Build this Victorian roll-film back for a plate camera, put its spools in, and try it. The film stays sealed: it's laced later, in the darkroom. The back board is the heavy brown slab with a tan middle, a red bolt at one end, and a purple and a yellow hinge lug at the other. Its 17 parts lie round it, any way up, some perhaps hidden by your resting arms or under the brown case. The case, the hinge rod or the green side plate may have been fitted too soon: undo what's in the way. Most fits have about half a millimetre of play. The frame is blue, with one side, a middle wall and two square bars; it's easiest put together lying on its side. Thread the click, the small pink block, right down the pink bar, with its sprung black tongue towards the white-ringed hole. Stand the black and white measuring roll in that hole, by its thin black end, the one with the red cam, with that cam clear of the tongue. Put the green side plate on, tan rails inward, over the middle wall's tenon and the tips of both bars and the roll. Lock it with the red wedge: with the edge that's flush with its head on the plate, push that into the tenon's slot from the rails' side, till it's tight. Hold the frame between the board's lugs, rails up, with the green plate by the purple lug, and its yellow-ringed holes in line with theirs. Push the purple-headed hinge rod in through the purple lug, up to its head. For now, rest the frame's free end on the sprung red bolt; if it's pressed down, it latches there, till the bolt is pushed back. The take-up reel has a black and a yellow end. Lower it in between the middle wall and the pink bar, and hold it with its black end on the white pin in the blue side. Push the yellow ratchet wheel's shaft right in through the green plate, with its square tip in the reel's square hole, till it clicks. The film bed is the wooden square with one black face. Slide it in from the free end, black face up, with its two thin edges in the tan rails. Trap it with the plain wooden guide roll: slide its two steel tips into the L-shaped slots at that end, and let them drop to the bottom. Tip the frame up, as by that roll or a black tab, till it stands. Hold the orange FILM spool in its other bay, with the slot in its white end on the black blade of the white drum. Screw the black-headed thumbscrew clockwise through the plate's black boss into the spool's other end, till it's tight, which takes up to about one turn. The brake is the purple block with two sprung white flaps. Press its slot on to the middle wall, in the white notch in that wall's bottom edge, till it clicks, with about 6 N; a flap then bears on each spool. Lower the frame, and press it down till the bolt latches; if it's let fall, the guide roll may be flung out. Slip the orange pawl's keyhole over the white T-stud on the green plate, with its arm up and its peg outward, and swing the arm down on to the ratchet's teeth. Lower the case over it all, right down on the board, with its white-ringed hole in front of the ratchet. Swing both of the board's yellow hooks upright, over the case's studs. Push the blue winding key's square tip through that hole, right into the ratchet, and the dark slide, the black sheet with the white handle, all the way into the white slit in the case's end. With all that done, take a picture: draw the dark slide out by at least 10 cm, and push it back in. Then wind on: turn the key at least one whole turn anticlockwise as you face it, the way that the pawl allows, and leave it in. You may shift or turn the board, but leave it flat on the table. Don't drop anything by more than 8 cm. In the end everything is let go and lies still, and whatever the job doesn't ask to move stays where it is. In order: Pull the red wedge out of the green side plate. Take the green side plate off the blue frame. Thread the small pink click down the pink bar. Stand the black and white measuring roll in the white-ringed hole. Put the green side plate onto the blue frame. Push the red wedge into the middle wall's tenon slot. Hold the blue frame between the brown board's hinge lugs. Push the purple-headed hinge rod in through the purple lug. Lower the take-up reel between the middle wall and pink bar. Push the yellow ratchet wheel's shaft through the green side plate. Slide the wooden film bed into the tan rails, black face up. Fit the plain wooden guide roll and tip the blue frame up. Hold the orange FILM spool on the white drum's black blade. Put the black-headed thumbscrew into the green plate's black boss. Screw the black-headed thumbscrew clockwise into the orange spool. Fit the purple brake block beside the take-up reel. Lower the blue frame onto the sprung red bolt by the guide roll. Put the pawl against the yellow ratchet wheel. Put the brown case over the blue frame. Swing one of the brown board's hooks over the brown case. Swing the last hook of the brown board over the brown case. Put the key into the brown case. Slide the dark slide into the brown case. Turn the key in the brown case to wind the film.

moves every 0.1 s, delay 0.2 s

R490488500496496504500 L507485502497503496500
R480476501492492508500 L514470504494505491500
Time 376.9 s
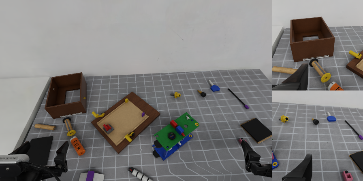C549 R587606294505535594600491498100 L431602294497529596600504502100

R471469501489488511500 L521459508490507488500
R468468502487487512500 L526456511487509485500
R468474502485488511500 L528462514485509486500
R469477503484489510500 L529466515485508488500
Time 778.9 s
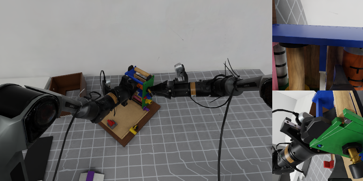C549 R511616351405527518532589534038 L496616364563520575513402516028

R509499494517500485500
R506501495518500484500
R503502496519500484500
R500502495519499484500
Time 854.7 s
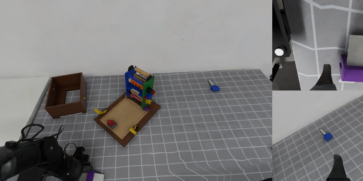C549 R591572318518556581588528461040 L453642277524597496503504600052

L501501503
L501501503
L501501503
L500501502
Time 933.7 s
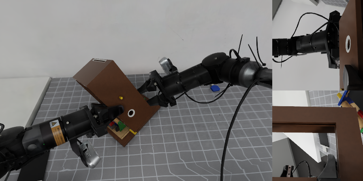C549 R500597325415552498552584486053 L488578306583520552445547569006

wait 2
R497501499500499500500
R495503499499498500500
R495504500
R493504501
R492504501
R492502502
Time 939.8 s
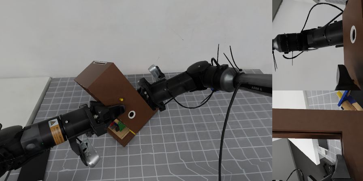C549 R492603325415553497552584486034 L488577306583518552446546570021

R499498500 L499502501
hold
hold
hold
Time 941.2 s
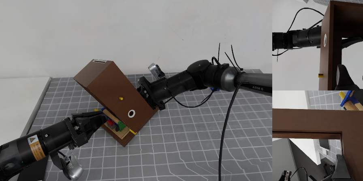C549 R492602325415552497552584486034 L475582303576522561438553558021

L468504521493477494500
L466504520493477494500
L465505518493477493500
L465505516493478493500
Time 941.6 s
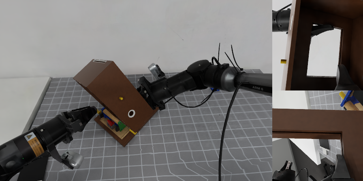C549 R492602325415552497552584486034 L467585310563525574430559539021

L464505514494478493500
L463505512494477493500
L463506510494477492500
L462507508494477492500
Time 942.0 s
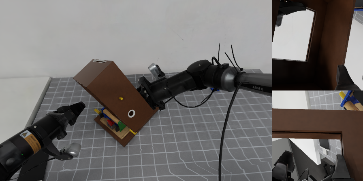C549 R492602325415552497552584486034 L455588316543529585427567513021

R503492506507498497490 L462507505495477492500
R505484513515495495490 L462507503495477492500
R506485516520493492490 L462506501495477492500
R507491518521493490490 L462505500496477492500
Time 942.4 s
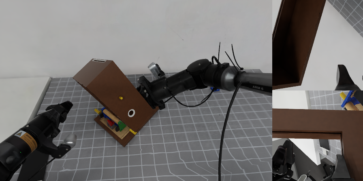C549 R492601326415553498553584489034 L443591319523534591432573490021

R508498519521494489490 L462498501498477492500
R507502521522494488490 L463492502500478492500
R506503523523495488490 L464480504503478491500
R505504525523496488490 L466468506506478491500
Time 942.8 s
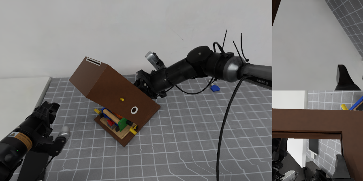C549 R493597331420560502559580512034 L431594320503538592443577470021

R503505526523496488490 L469462506508478489500
R502506526522496488490 L472461504508479488500
R502505527522496488490 L478464501507480487500
R502504527523496488490 L481466499506481486500
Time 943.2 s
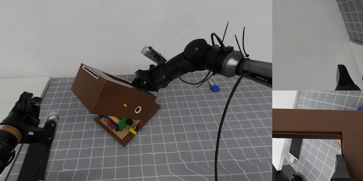C549 R495597337426567510566567534034 L420587321484536592460583461021

R502503528524496488490 L485470496505482484500
R502503528524496489490 L487472494504483484500
R501502529524496489490 L494476492502486482500
R500502530524496489490 L499479490501487480500
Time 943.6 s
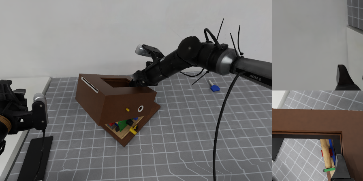C549 R495598343434572519569550552034 L413578321471536589482589458021

R499501531524496490490 L505483489499490479500
R499501531525496490490 L510485488498492479500
R498501532525496490490 L515487487497494479500
R497500532525496491490 L519489487497496480500
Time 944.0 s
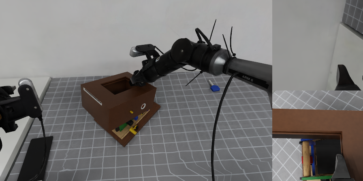C549 R495599350440575530569528567034 L412573319466544583508589456021

R497498526519498494490 L514491490498498486500
R498500523516499496490 L509492494500500492500
R498501520513500498490 L505492497502501497500
R497502519512500498490 L503491499
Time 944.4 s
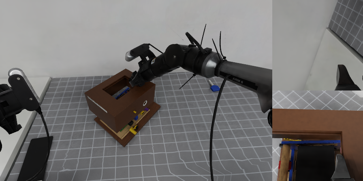C549 R494601356445574539566509575034 L416572316471554579527584452021

R498501517510501499490 L501491499
R499502514508501499490 L501491499
R499502512508501500490 L501493499
R500503511507501501490 L501495500
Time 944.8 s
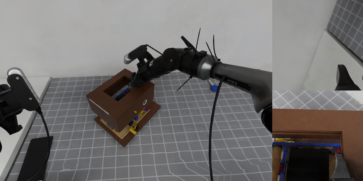C549 R494603358447573542564503576034 L417572315472554579528583453021

R500505511506502501490 L500498500
R500504510505502501490
R500501510505503502490
R500498509505503502490
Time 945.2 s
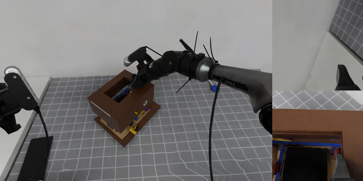C549 R494605359447573543563500577034 L417570315473553580528584454021

R499497510505503502490
R499496509505502502490
R499496509505502502490
R500496508504502501490
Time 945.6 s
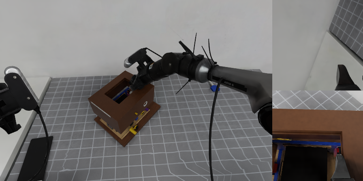C549 R494606359447573544564500577034 L417570315473553580528584454021

R500498505502502501490
R500500503
hold
hold
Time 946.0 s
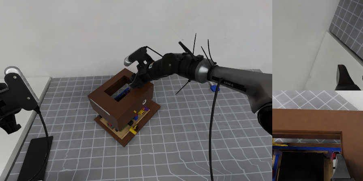C549 R494605361446570547565499576034 L417570315473553580528584454021

hold
hold
hold
R500502500
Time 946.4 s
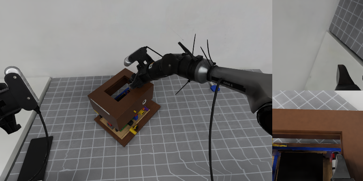C549 R494605361447570547565499576034 L417570315473553580528584454021

R500504499
R500506499
R500508498501499499490
R499508499
R499507499
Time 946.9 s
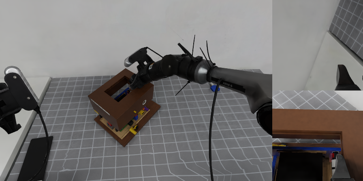C549 R494606361447570548566498575034 L417570315473553580528584454021

R499505499
R499504499
R499504499
R499504499
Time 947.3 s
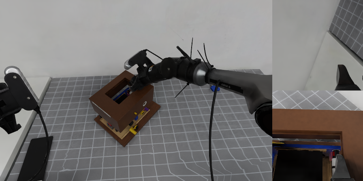C549 R494608361447570548565497576034 L417570315473553580528584454021

R500506499
R500509499
R500507499
R500506499
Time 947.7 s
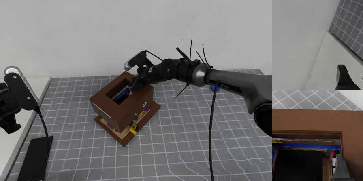C549 R494609361447570548565497576034 L417570315473553580528584454021

R500505500
R500505500
R500505500
R500505499
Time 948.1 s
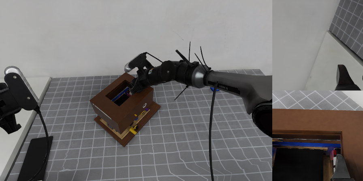C549 R494611361447570548565497576034 L417570315473553580528584454021

R500505499
R500507499
R500508499
R500507499
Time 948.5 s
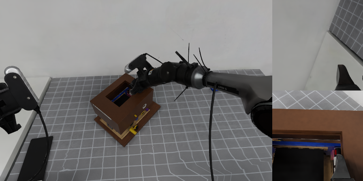C549 R494612361447570548565497576034 L417570315473553580528584454021

R500506499
R501506500
R501506500
R501505499
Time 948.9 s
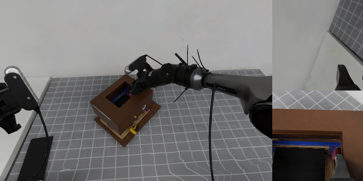C549 R493614361447570548565498576034 L417570315473553580528584454021

R500503499
hold
hold
hold
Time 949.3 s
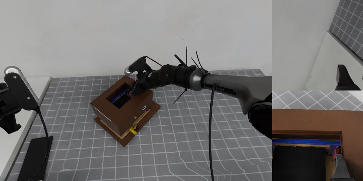C549 R493615361447570548565497576034 L417570315473553580528584454021

R501502500499500500490
R502503500
R501505500
R501505500
R501505500
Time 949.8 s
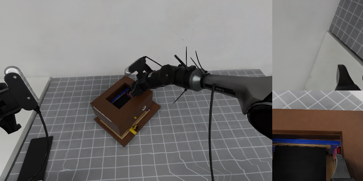C549 R493615361447570547564497576034 L417570315473553580528584454021

R501504501
R501504501
R501504501
R501506500
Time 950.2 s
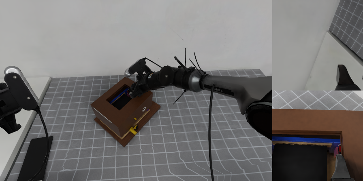C549 R493617361447570547564498577034 L417570315473553580528584454021

R501507500
R501506500
R501506500
R501507500
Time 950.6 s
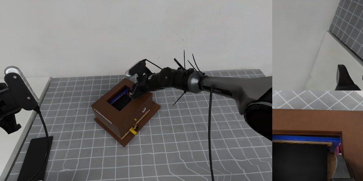C549 R493619361447570547564498576034 L417570315473553580528584454021

R501506500
R501505500
R501505500
R501504500
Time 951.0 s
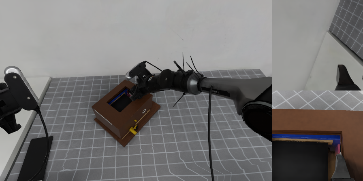C549 R493620361447570547564498576034 L417570315473553580528584454021

R501504500
R501505500
R501506500
R501509500
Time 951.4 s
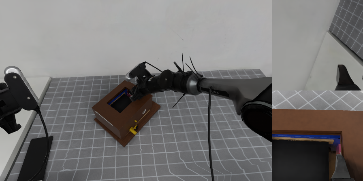C549 R493621361446570547564497577034 L417570315473553580528584454021

R501512501
R500500500500500500490
hold
hold
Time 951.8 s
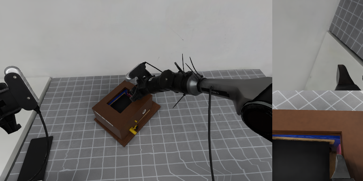C549 R493621360446569547564497577034 L417570315473553580528584454021

hold
hold
R501503502499501500490
R501505503498502500490
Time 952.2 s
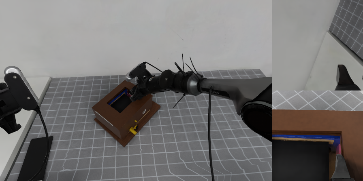C549 R493621361446569547564498577034 L417570315473553580528584454021

R499505503
R498504502
R499504503
R501504503
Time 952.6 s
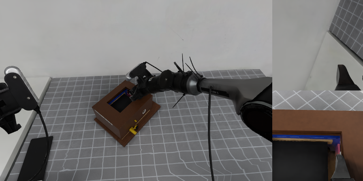C549 R493621361447570547565498576034 L417570315473553580528584454021

R502504503
R503504502
R503504501
R503504500
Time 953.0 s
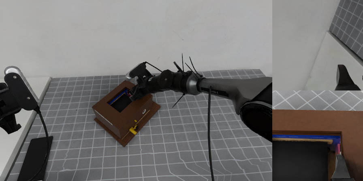C549 R493621361447570547565498576034 L417570315473553580528584454021

R503504499
R502504497
R501504497
R499504497
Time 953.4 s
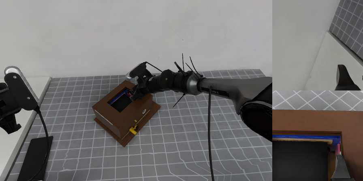C549 R493621361446570547565499576034 L417570315473553580528584454021

R497501498
R497500499
R497499501
R497498502
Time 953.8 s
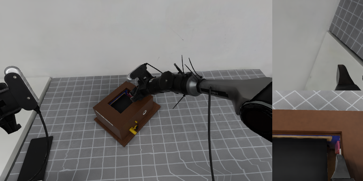C549 R494623361447570548566499575034 L417570315473553580528584454021

R497496503
R498495504
R499495502
R501496500
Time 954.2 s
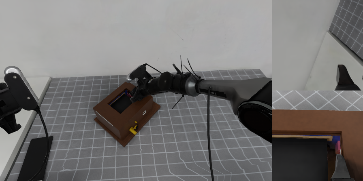C549 R494624361448571547566498575034 L417570315473553580528584454021

R500495499
R500496499
R500496499
R500496499
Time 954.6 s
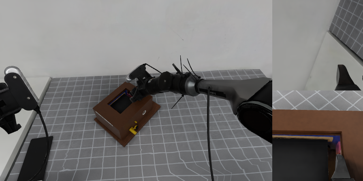C549 R493624361447571547565498576034 L417570315473553580528584454021

R500496499
R500496499
R500496500
R501496500
R501496500
R501497500
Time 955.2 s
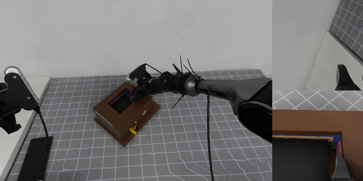C549 R493624361447571547565498576034 L417570315473553580528584454021

hold
hold
R500504500
R500507500
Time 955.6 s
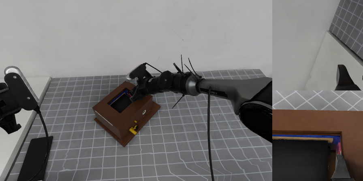C549 R493623361447570547565498576034 L417570315473553580528584454021

R500507500
R500508500
R500509501
R501510501
